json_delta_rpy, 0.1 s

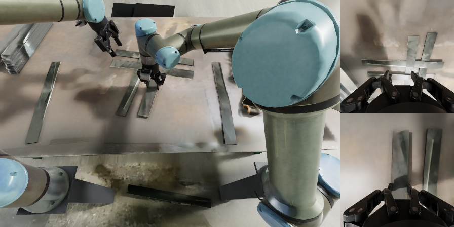R 471 65 25, -1 1 -100, 22 98 1, 50. L 568 223 171, -8 -32 -94, 98 -22 -1, 73. Camera -58 -3 655, 50 -2 -87, -2 -100 1

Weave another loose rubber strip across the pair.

{"right": {"position": {"x": 0.2, "y": -0.4, "z": -1.7}, "rotation": {"roll": 0.1, "pitch": -0.1, "yaw": 0.0}, "grip": 0.12}}
